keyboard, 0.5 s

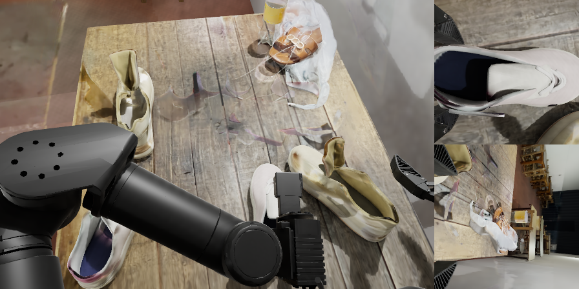R 389 513 272, -36 31 88, 93 1 38, 108. L 120 671 100, 1 98 17, 100 0 -3, 81. Camera 714, 0 89 46, 100 0 0

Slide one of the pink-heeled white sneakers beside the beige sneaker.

L> a9 w11 q1 x16
